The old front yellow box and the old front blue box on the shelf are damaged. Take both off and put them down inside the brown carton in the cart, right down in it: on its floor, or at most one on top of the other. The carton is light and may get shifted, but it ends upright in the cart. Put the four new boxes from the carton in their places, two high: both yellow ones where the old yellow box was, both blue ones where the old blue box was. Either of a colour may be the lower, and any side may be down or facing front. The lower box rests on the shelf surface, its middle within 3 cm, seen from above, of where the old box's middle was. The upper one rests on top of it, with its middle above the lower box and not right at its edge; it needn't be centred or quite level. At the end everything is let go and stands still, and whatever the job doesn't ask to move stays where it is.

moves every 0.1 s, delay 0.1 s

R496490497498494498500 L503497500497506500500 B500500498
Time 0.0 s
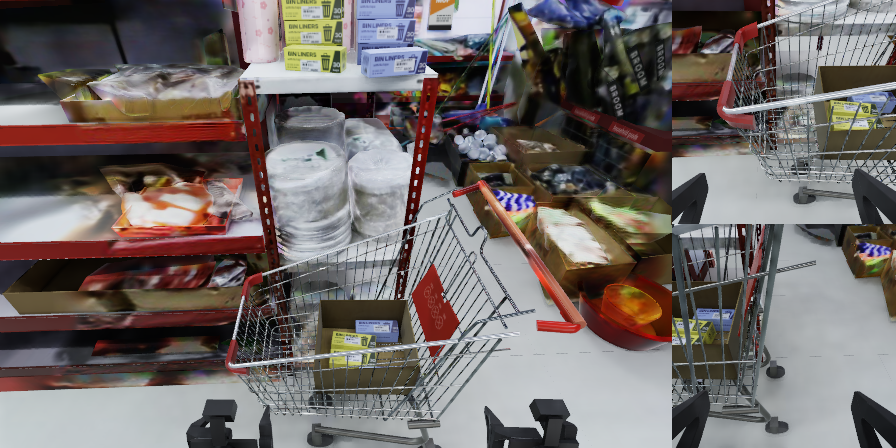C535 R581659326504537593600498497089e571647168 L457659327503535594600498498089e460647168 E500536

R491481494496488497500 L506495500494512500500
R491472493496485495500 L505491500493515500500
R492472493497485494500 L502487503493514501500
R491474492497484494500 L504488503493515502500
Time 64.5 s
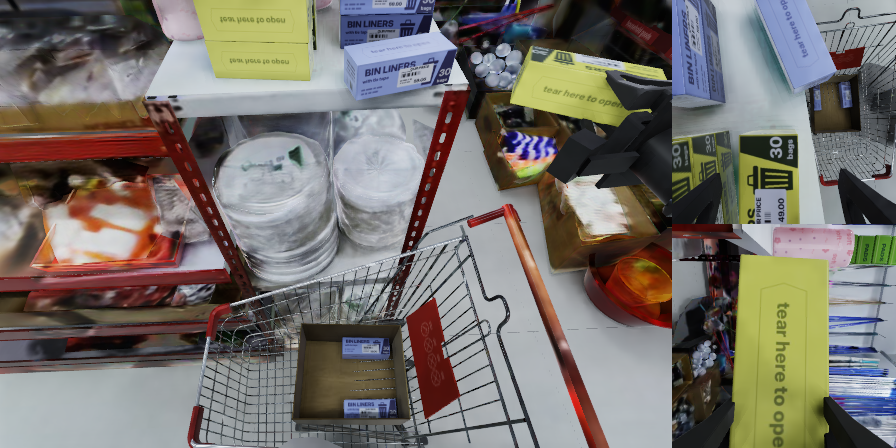C553 R571553342485501599500400501047e658556212 L483530369548588499492503400072e380528311 E521553

L538491487499499496507
L538493488499499496500
L540497490499498497505e512461498
L544497491499498496505e517464501
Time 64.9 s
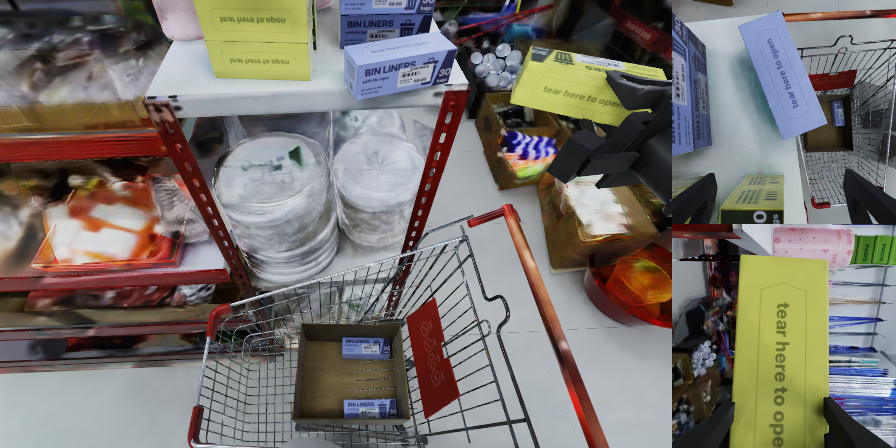C553 R571553342485501599500400501047e658556212 L496531366552586497494500400079e384521312 E521553

L544497491500498497500e519471506
L529497491
L518500498
L514507503
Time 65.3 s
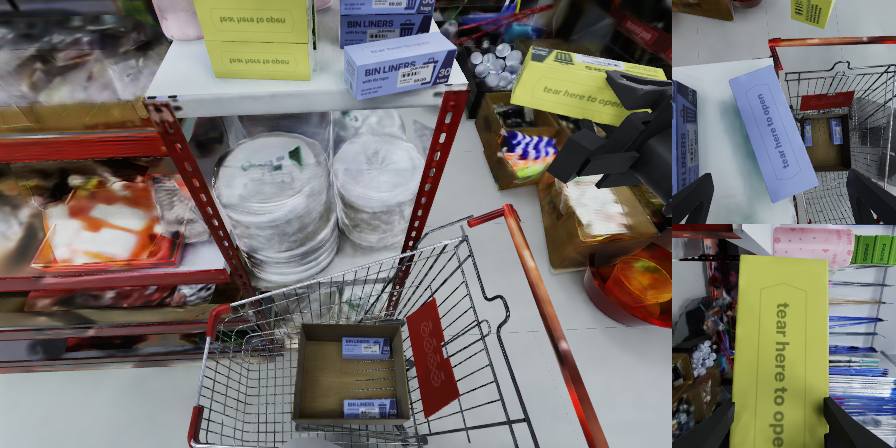C553 R571553342485501599500400501047e658556212 L510531363555584497495500400082e389512314 E521553

L514507504
L513508502
L511506502
L508505502
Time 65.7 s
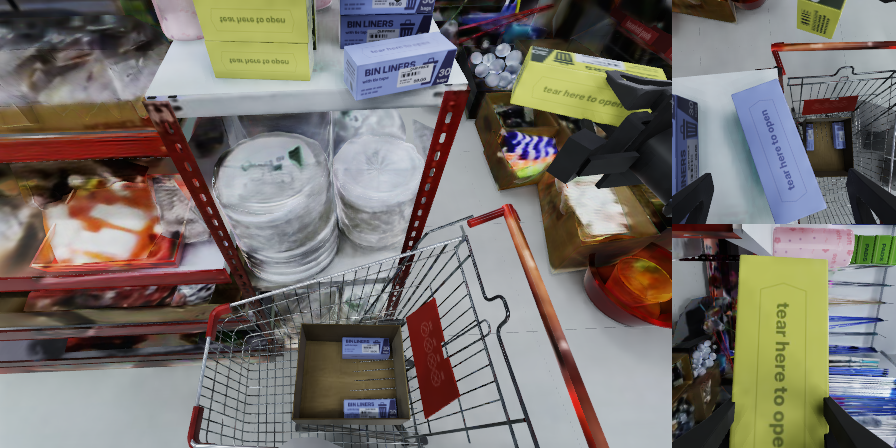C553 R571553342485501599500400501047e658556212 L514534364555584498495500400082e392512316 E521553

L507504502
L507503502
L508502502
L508502501
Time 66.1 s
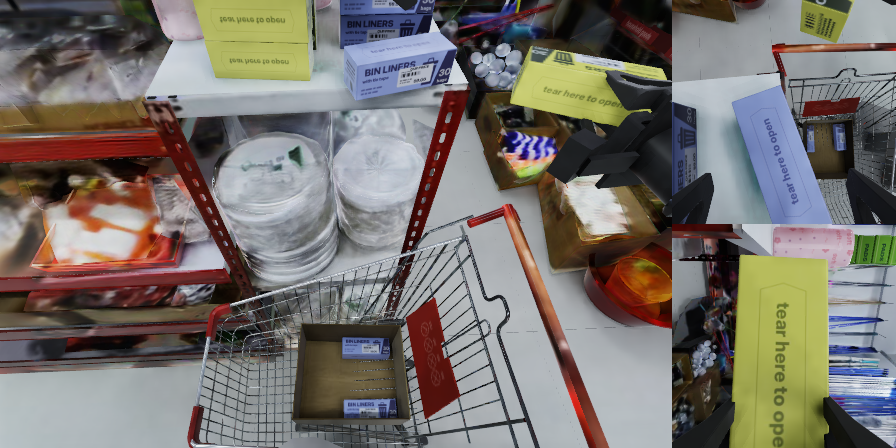C553 R571553342485501599500400501047e658556212 L517536364554584498496500400082e394512317 E521553

L505501501
L502500501
hold
L500499502
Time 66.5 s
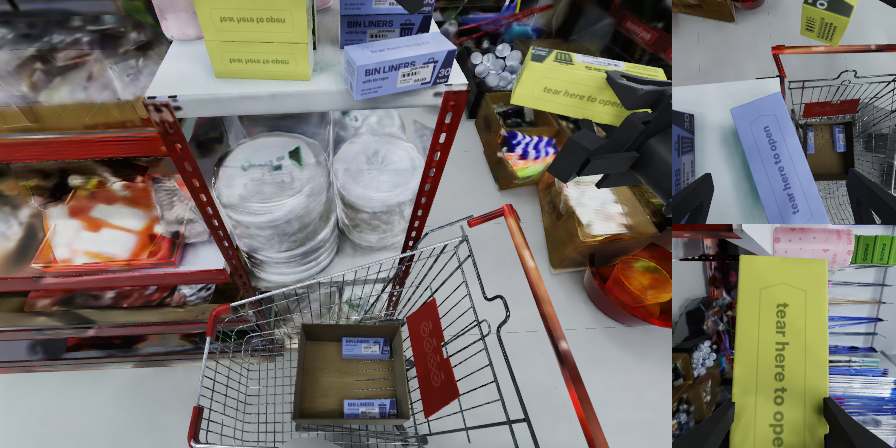C553 R571553342485501599500400501047e658556212 L518537364554584498495500400082e395512318 E521553

L500498502
hold
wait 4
L505507501
L511515502
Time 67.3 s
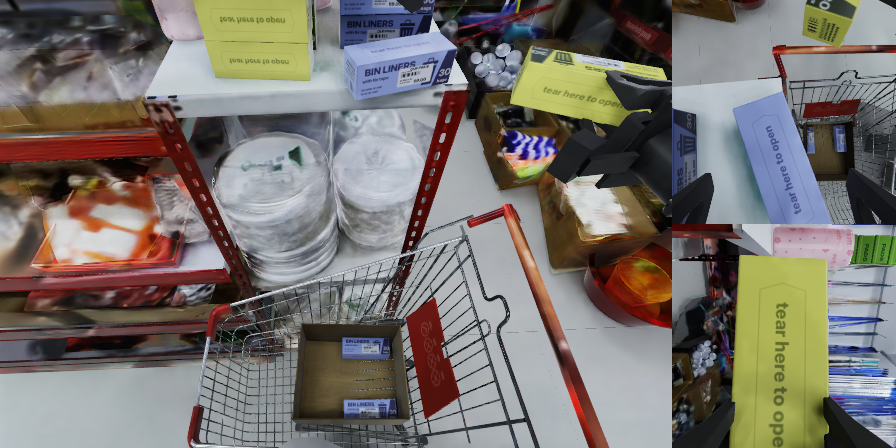C553 R571553342485501599500400501047e658556212 L518537365555584498496500400082e395512318 E521553

L514522502e509515512
L514523502e510517513
L509524502
L505524501
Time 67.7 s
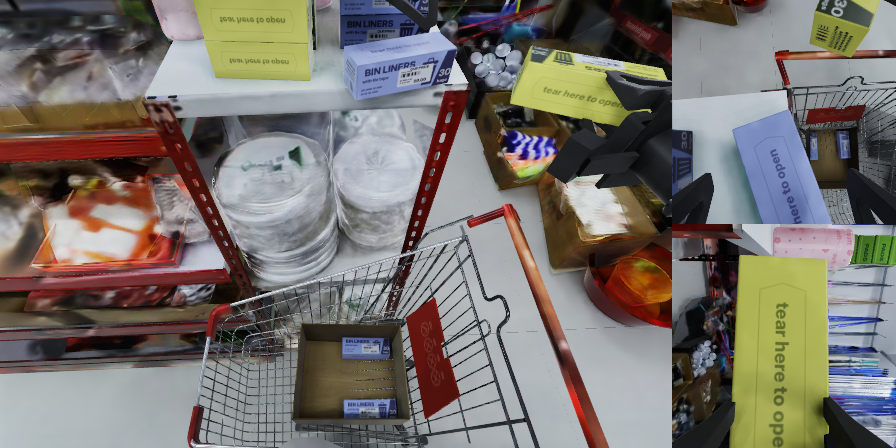C553 R571553342485501599500400501046e658556212 L524543366555583498496501400082e398516321 E521553

L502520500
L501519498e498519505
L500519498e498522505
L498523500
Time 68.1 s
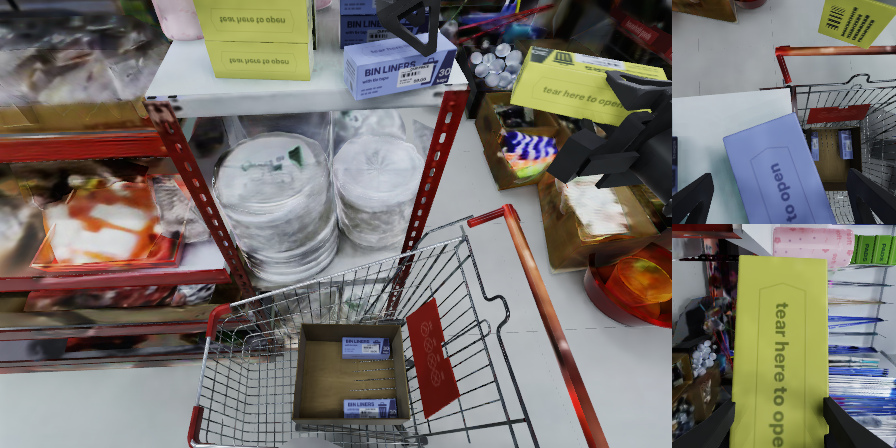C553 R571553342485501599500400501046e658556212 L525550366555583498496501400082e399521323 E521553

L497521500
L498516500
L499507499499500500460e498511502
L499502499499501500460e499509501
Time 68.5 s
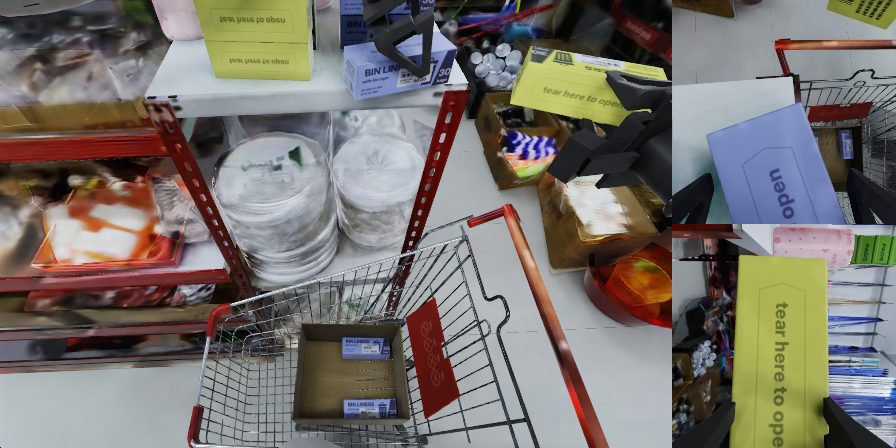C553 R571553342485501599500400501046e658556212 L525557367554584498497500400076e398525324 E521553

L498501500500500500460
L498502499499500500479
L499500499500500500482
L498502500500500500482
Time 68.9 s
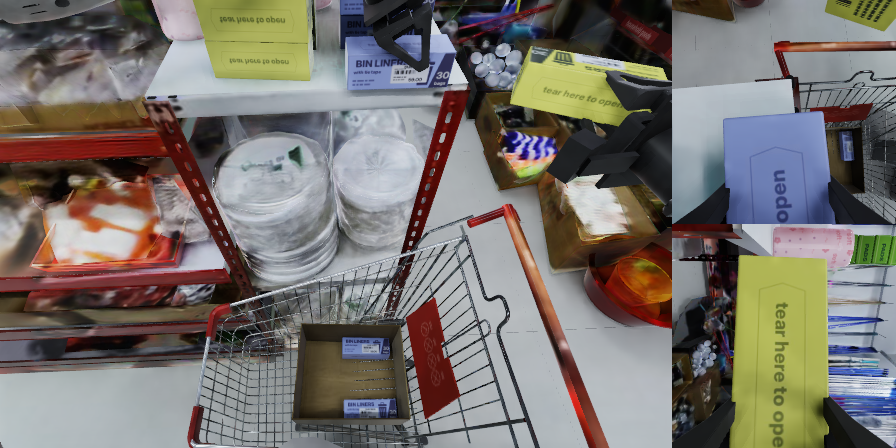C553 R571553342485501599500400501046e658556212 L525557367555583498496500400047e398527325 E521553

L499501500500500500482
L499497500
L499492500
L499479491500501500490
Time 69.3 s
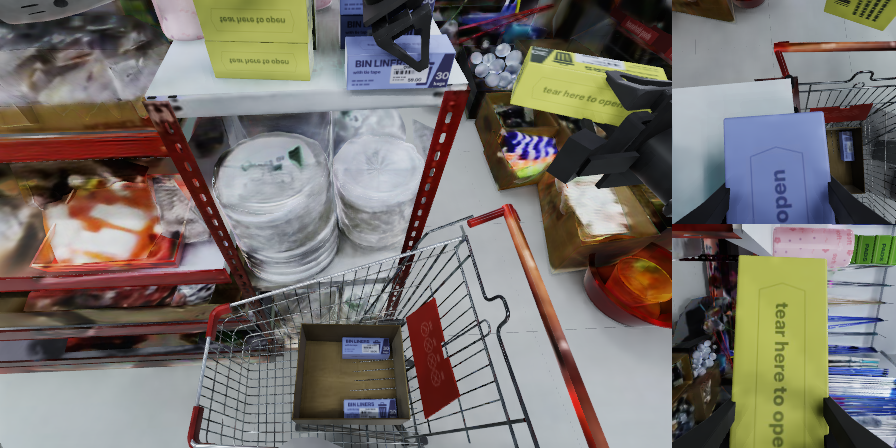C553 R571553342485501599500400501046e658556212 L525557367555583497496500400047e398526324 E521553

L500466482501502500490
L502468471504504500490
L504474463506506499490
L503486459505507499490
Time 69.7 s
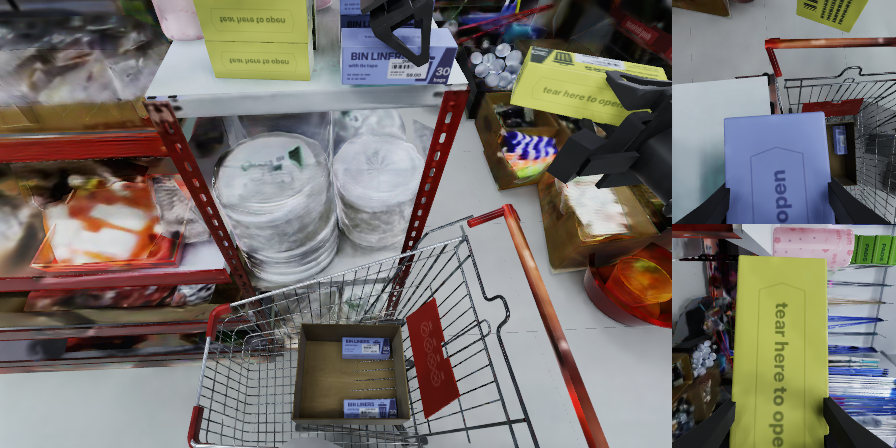C553 R571553342485501599500400501046e658556212 L524551359553585497493500400047e396521322 E521553

L499502465503506499490
L497512469503504499490
L497515471502504499490
L495523477501504499490
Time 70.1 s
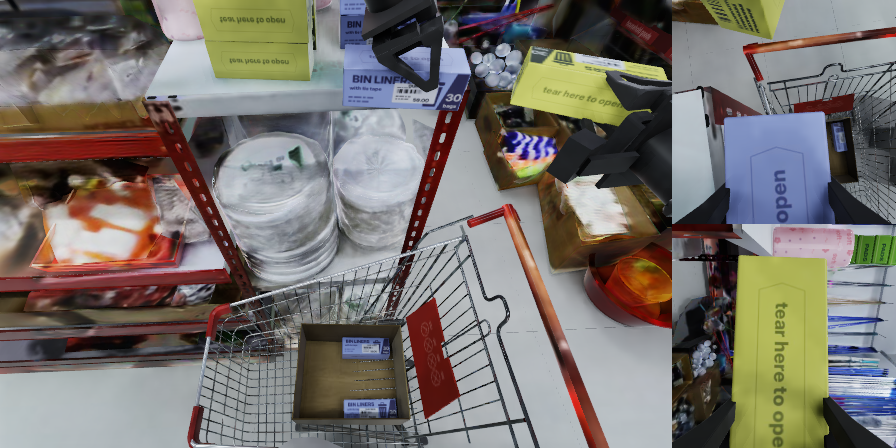C553 R571553342485501599500400501046e658556212 L523553346553585497486505401047e392520319 E521553

L495528485500503498490e490527500
L494532491e490532500
L494537494e490533500
L493542494498501499490
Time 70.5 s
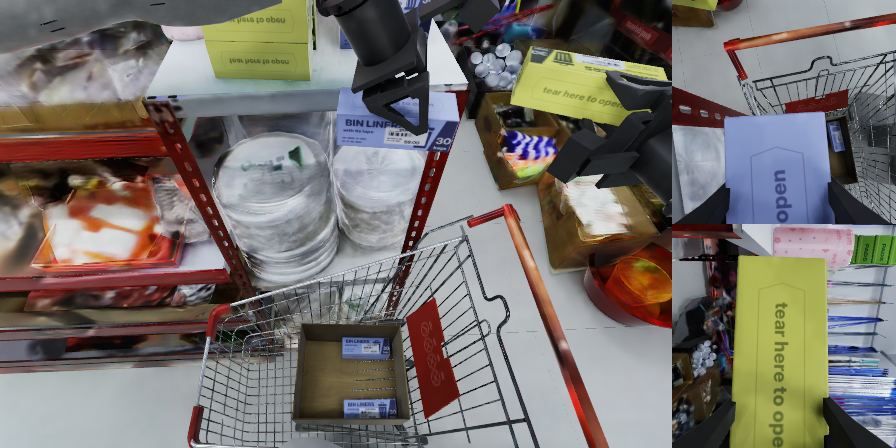C553 R571553342485501599500400501046e658556212 L522564340554584496483506402047e388528318 E521553

L493541493497502499490
L494534497
L494531497e492527496
L495531496499501499490e493529496
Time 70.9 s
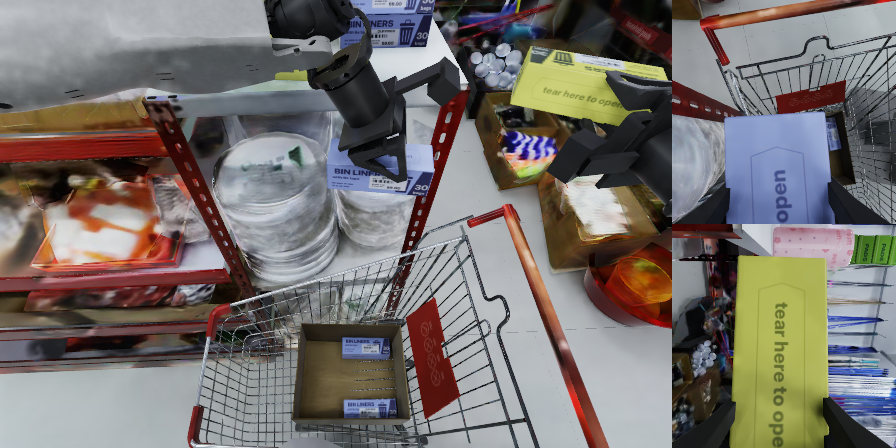C553 R571553342485501599500400501046e658556212 L518580338554584493482503402047e385538317 E521553

L494537495e492530495
L492547494497501499490e491529493
L492547493e491526492
L493541494
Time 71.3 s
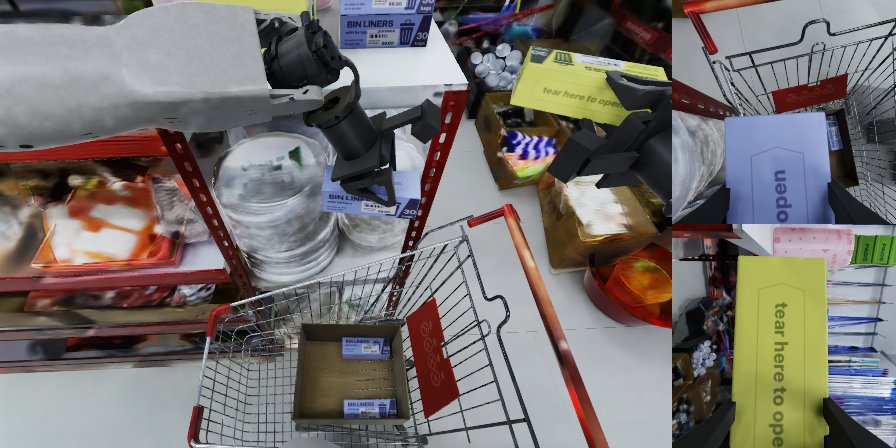C553 R571553342485501599500400501046e658556212 L516594337554584491481502402047e382546315 E521553

L494535494
L495531494499501499490
L496531495e495520493
L496532496499499499490e495523493
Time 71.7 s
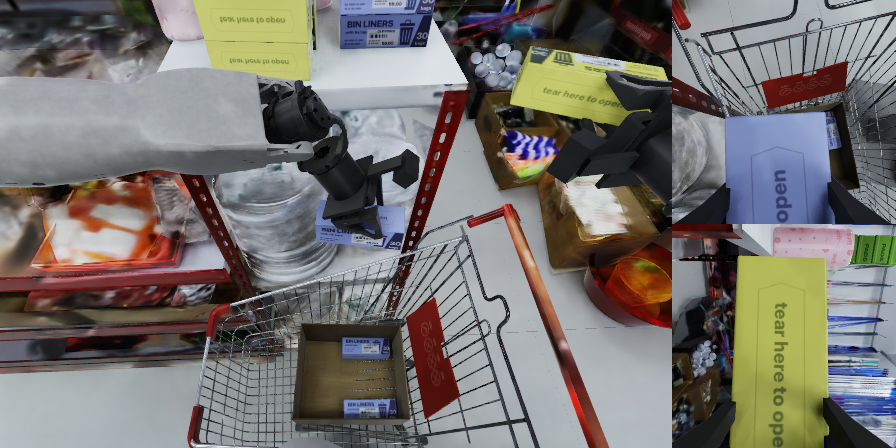C553 R571553342485501599500400501046e658556212 L513609334554583490480501402047e380553313 E521553

L495538494e495524492
L493544491e494522491
L492545490
L493539492499499499490
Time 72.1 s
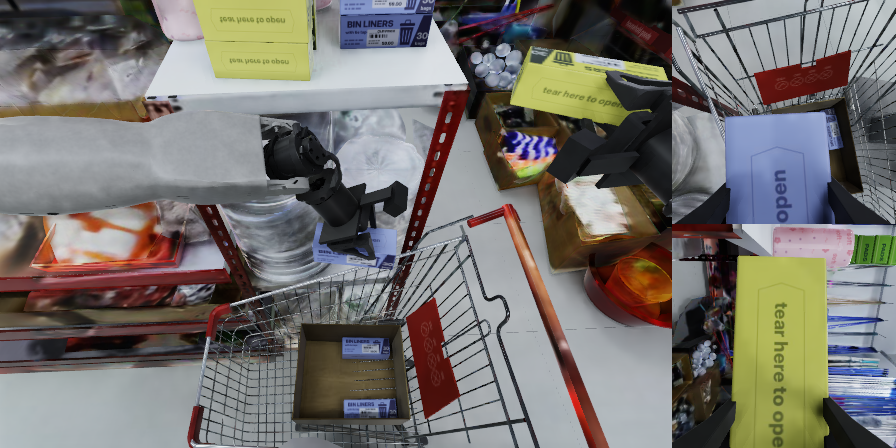C553 R571553342485501599500400501046e658556212 L511623332555583489481500402047e379560310 E521553

L495534494
L496531496500498499490
L496532495e498520493
L496533493500498500490e499522492
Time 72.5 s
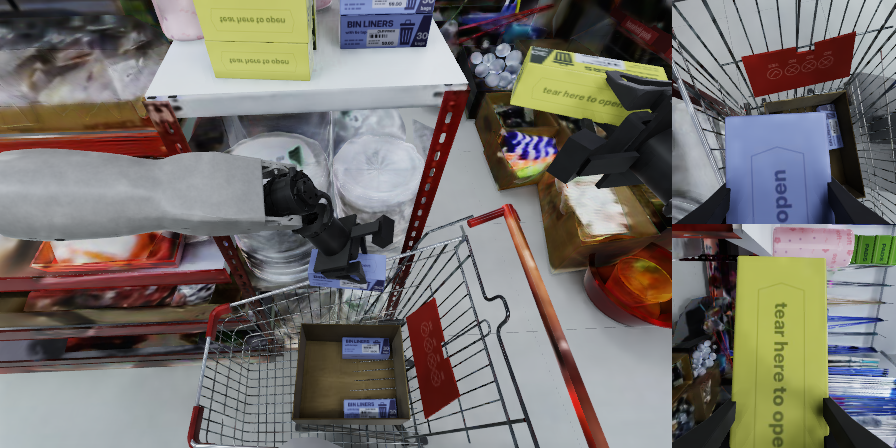C553 R571553342485501599500400501046e658556212 L508637329555583490483499402047e377566308 E521553

L496538491e499523491
L494544488499498501490e500521492
L494545487499497501490
L496539488
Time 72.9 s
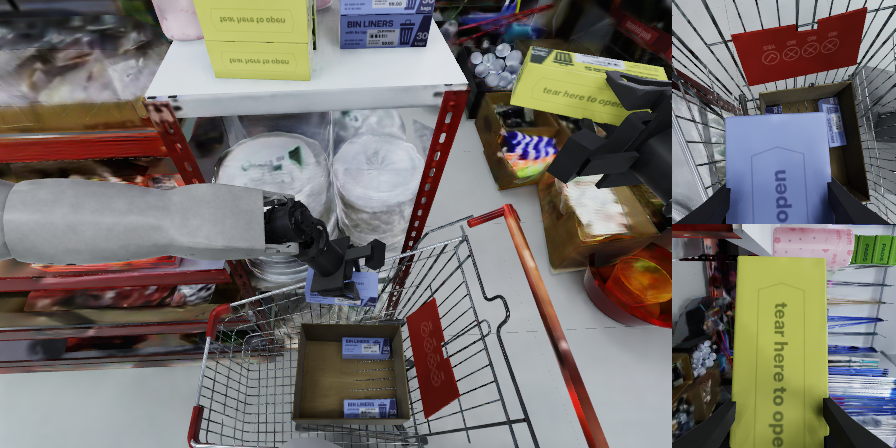C553 R571553342485501599500400501046e658556212 L506651326554584492486499401047e377572305 E521553

L498533490500498499490
L499531493501498499490
L498532493500498500490e502520492
L498533491500498500490e502521491
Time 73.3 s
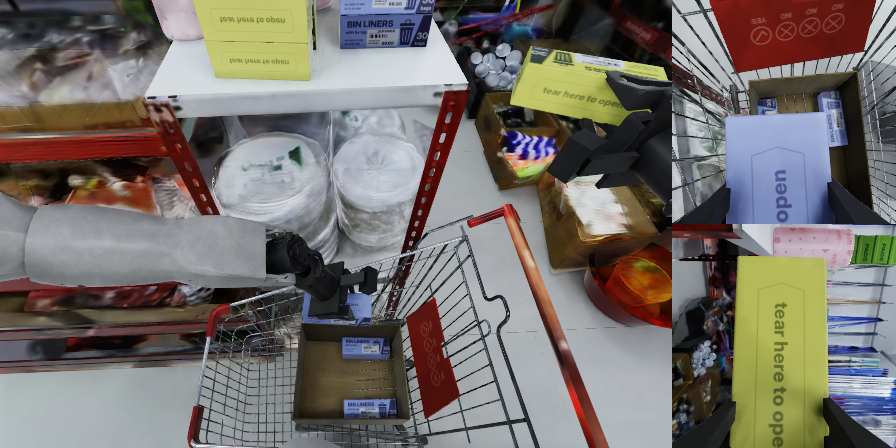C553 R571553342485501599500400501046e658556212 L504665323554584493489500401047e377578304 E521553

L496537488499497500490e502522490
L495541486499497501490
L496538487499497501490
L499533491
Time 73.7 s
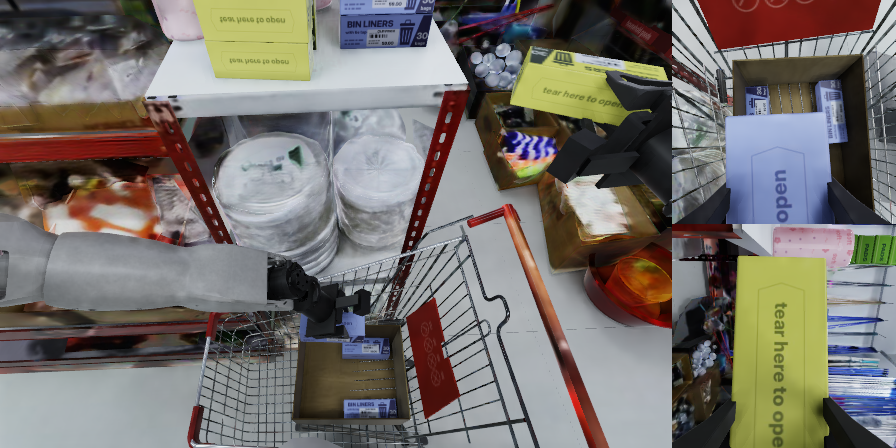C553 R571553342485501599500400501046e658556212 L501681318552585494492498400047e378585301 E521553

L500531493501498499490
L499532494
L500534492500498500490e506522491
L500535491e507523490
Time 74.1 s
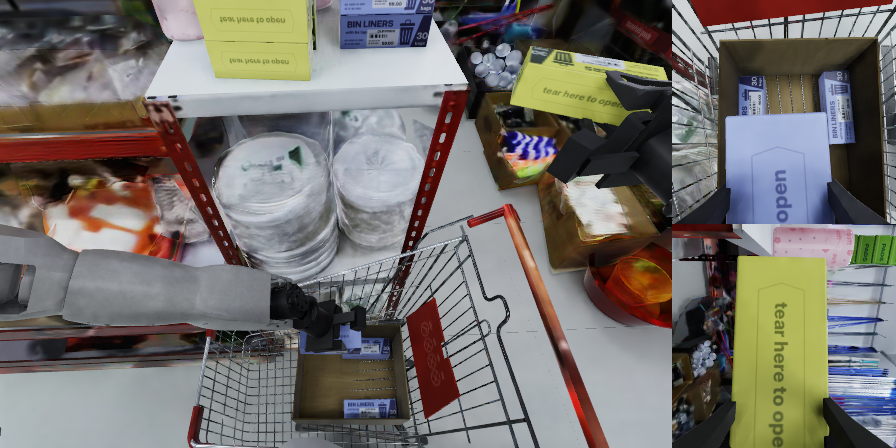C553 R571553342485501599500400501046e658556212 L500694316552585497495499400047e380591299 E521553

L501537489
L501538489
L503535492500499499490
L504533494
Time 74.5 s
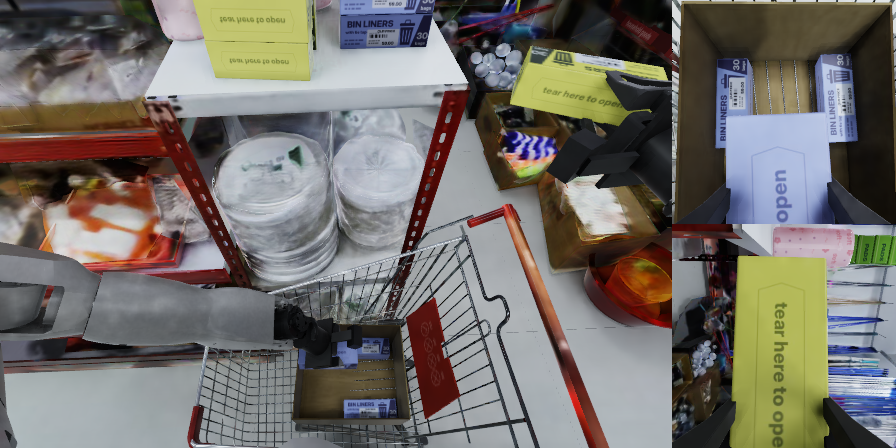C553 R571553342485501599500400501046e658556212 L498709312552586497496499400047e384599296 E521553

L504533494
L504534495e513523490
L504532494e512523488
L504521493
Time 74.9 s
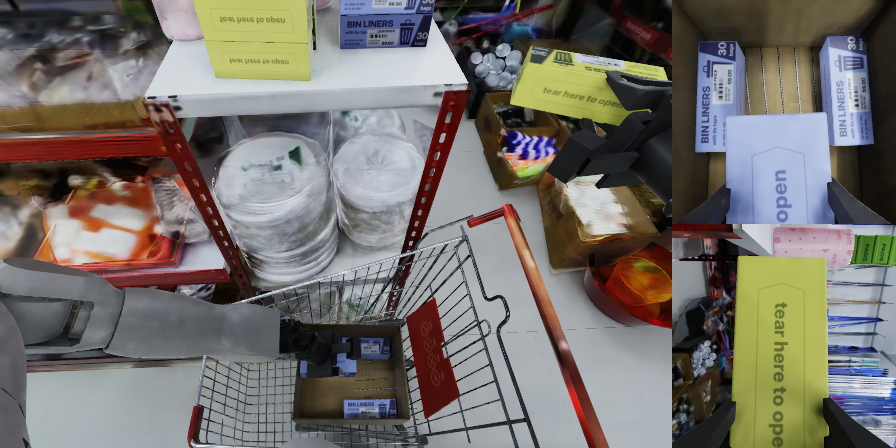C553 R571553342485501599500400501046e658556212 L498723310552586498497500400047e388607294 E521553

L504517495
L506513500
L505513504
L504511503
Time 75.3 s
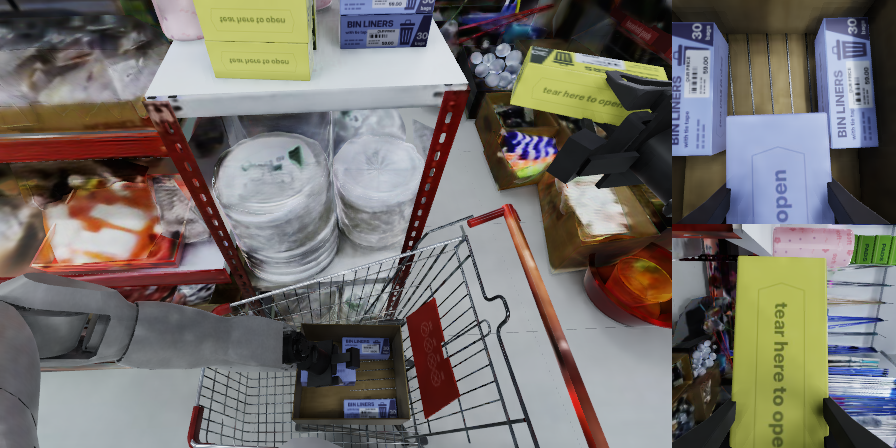C553 R571553342485501599500400501046e658556212 L498731308552586497497499400047e391612292 E521553

L505508503
L504507501
L504506500
L504505500e503507494
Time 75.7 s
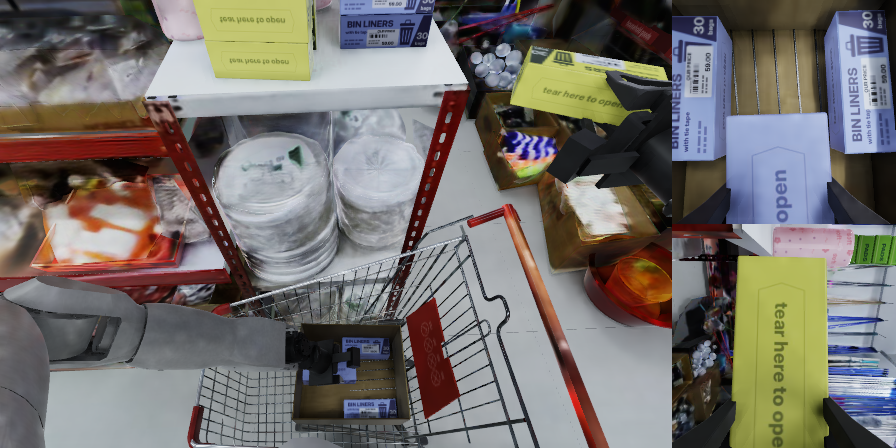C553 R571553342485501599500400501046e658556212 L498735309552585498497499400047e393614292 E521553

L504505500e503507493
L503505499
L504502501
L504498503
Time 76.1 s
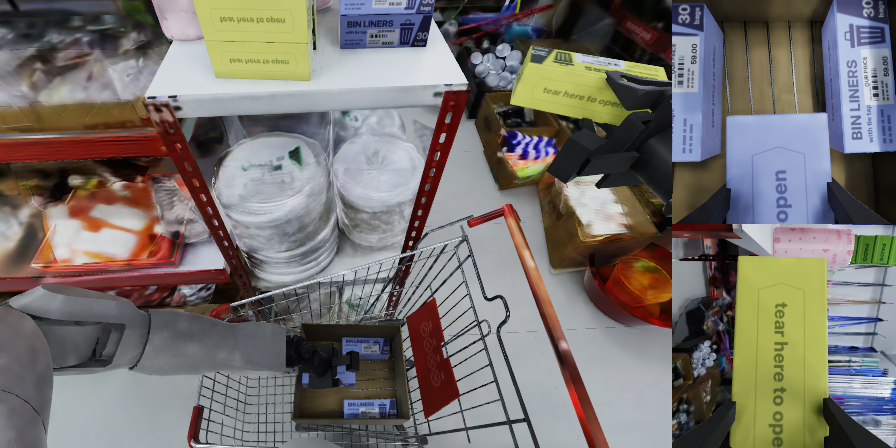C553 R571553342485501599500400501046e658556212 L498738308551586497497499400046e394616290 E521553

L505496503
L505496504
L504496504
L504496504
L504497503
L502498501
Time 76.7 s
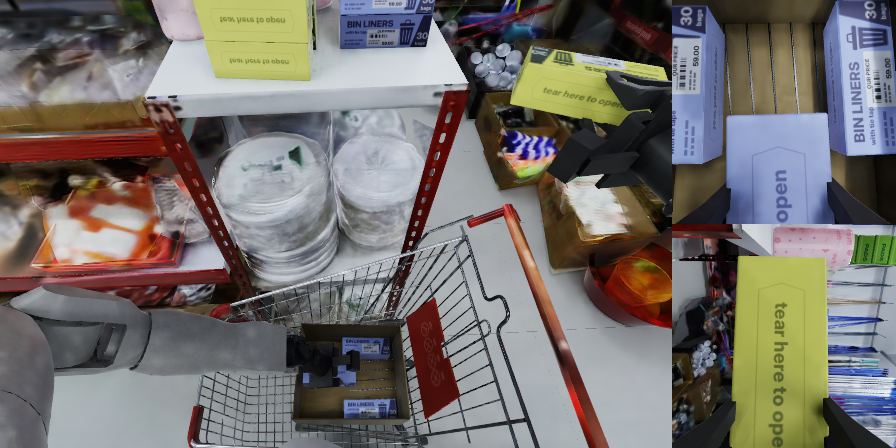C553 R571553342485501599500400501046e658556212 L498738308552585498497499400046e395616290 E521553

L501498500
L501498501
hold
L496510500500500499490
L493519499500500497490
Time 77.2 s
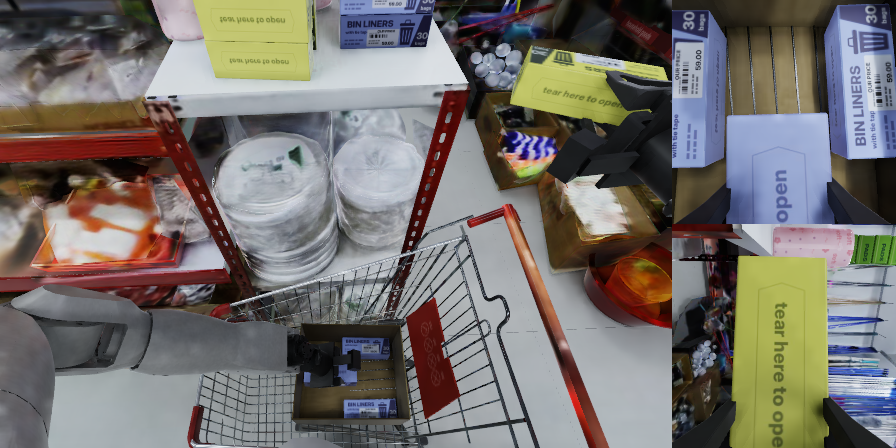C553 R571553342485501599500400501046e658556212 L499738309553585498497499400046e395617290 E521553

L491520498
L493518495
L497514496499500499490
L499513496
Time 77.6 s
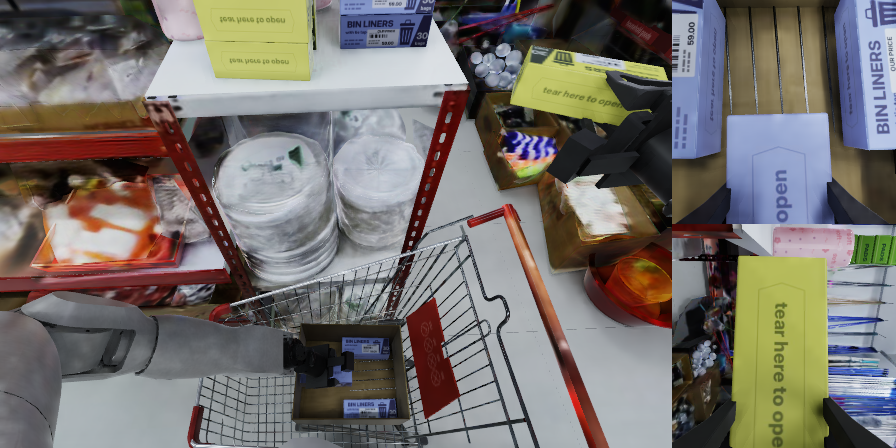C553 R571553342485501599500400501046e658556212 L497745310555584498497500400046e397619288 E521553

L498509496
L498507497
L499507497
L500508497
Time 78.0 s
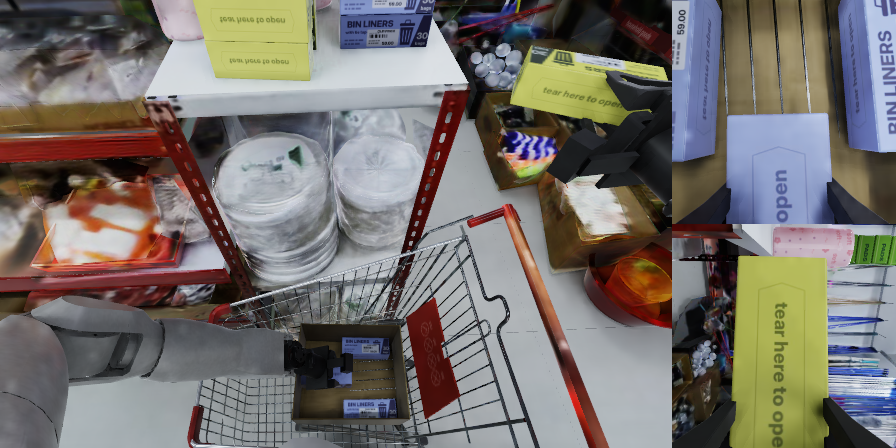C553 R571553342485501599500400501046e658556212 L496749310556583498497500400046e399621288 E521553

L500508497
L499506496
L499505496
L499504496500501500522
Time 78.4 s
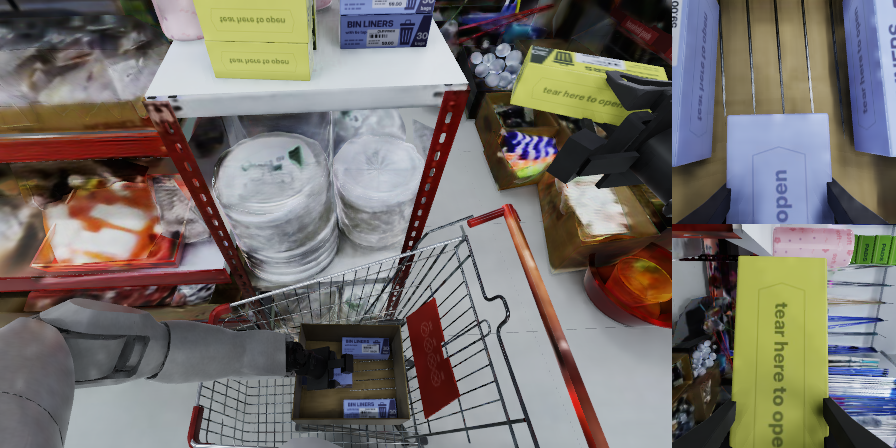C553 R571553342485501599500400501046e658556212 L497751310556583498498500400046e400623287 E521553

L499502497500500500522
L499500497500500500518
L499500497
L498501497
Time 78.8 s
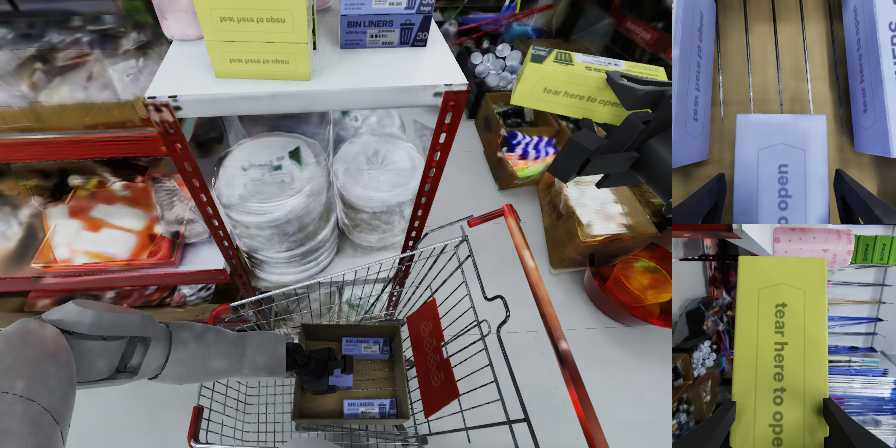C553 R571553342485501599500400501046e658556212 L497752310556583498497500400066e401623287 E521553

L498501497
L499500498
L499500498
hold
hold
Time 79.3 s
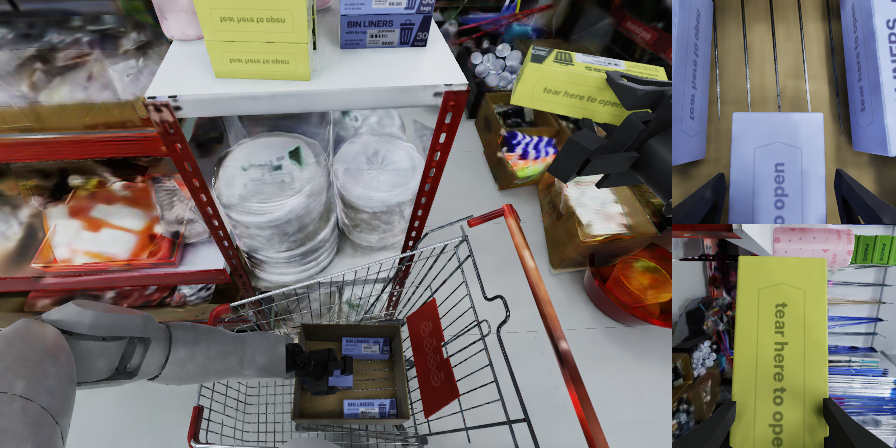C553 R571553342485501599500400501046e658556212 L496752309556583498497500400067e400623287 E521553

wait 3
L500481500
L500464500
L499453502
L496452507
L496470523508499503479
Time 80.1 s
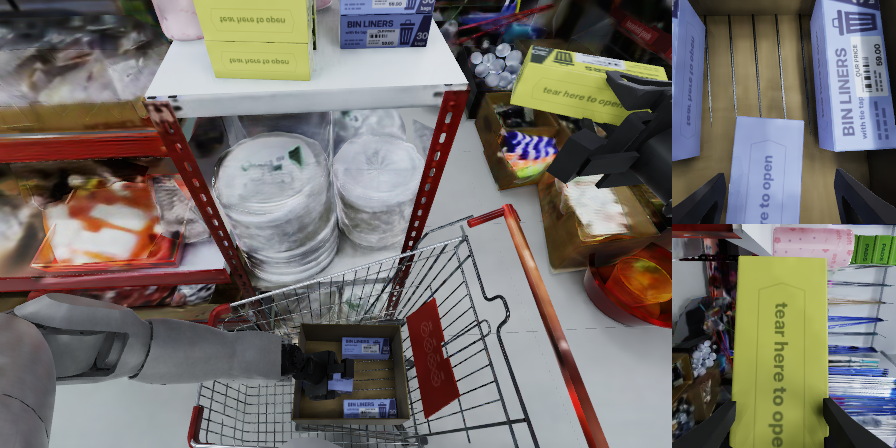C553 R571553342485501599500400501046e658556212 L496741305556583496496498400067e394618288 E521553

L497489532514499505479
L496502534516499506468
L498502531515499506481
L498504532516499506472
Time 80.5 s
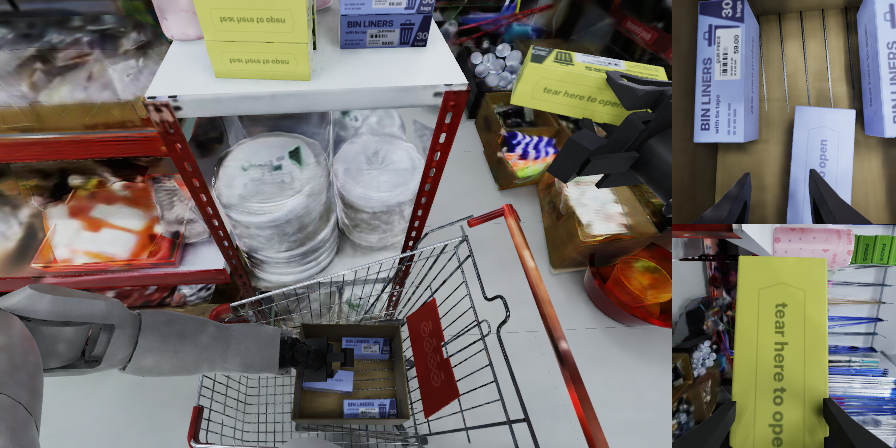C553 R571553342485501599500400501046e658556212 L494737316550586513497516401030e392615289 E521553

L498507532516499506483
L500515523510499504486
L502522515505499503500
L504525510
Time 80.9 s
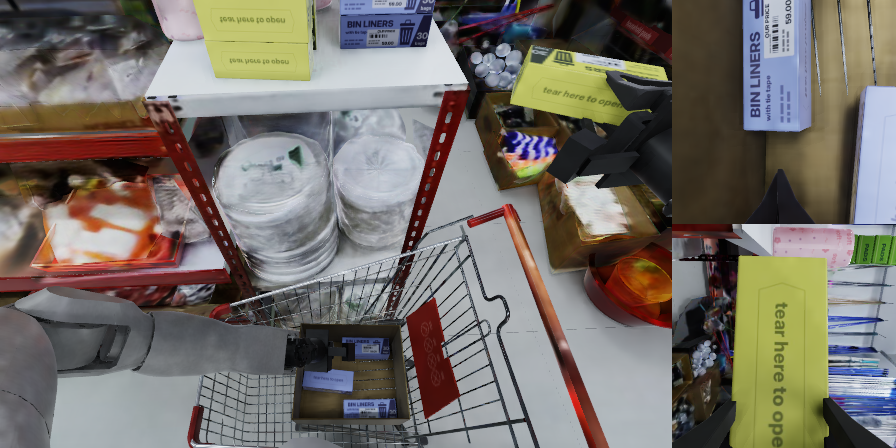C553 R571553342485501599500400501046e658556212 L493742326543586529497533406000e396618290 E521553

L505525506
L508522504
L508519502
L513510499
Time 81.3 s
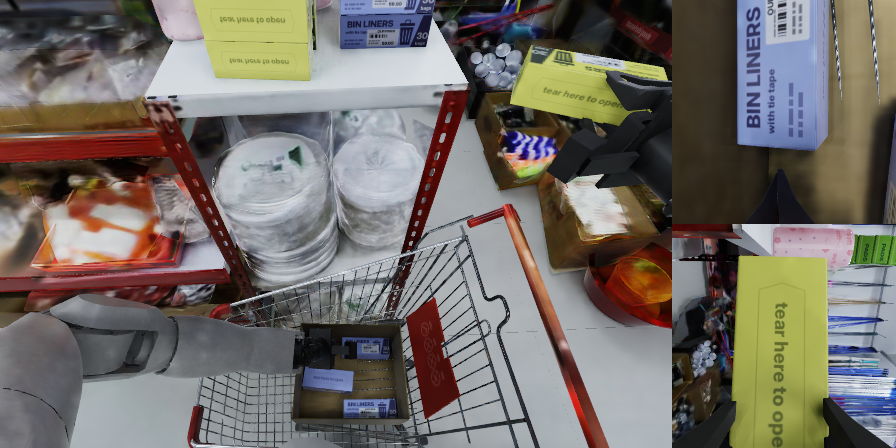C553 R571553342485501599500400501046e658556212 L494751330542585531498535406000e403623289 E521553

L517503499
L518499500
L519498501
L517498499498500499500
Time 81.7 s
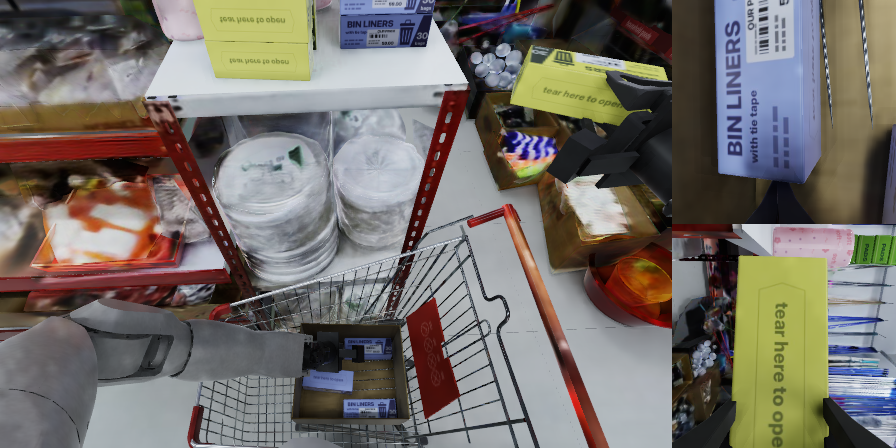C553 R571553342485501599500400501046e658556212 L500754329542585530497534406000e408626289 E521553

L516497497496500499500
L514497491492501499500
L513495488490501499500
L509492491491500499500
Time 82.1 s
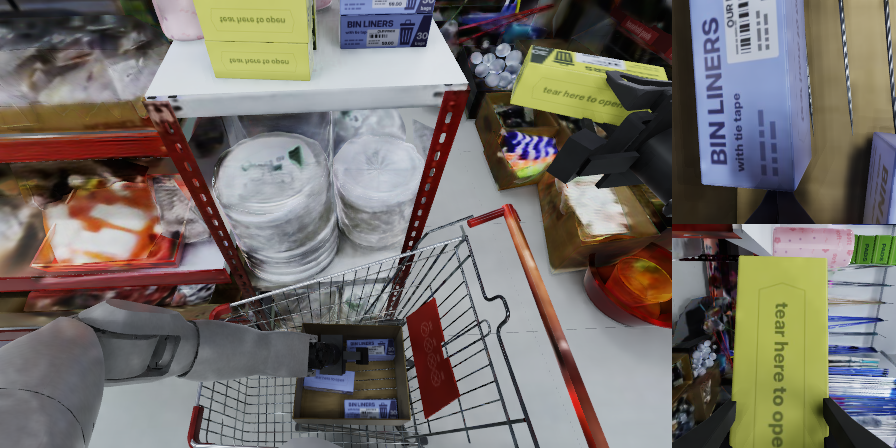C553 R571553342485501599500400501046e658556212 L502755325540588524497527404000e410627289 E521553

L505490493493500499500
L499481500496500498514
L495473505499500498507
L495464509501500499509
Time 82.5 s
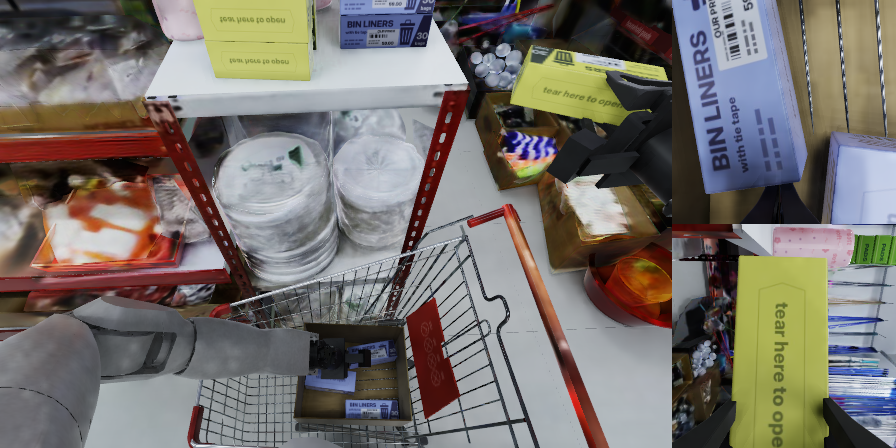C553 R571553342485501599500400501046e658556212 L502752320541590515496518402005e408625290 E521553

L497459510
L507465509502496500524
L515474509503493499522
L521488505503493499533
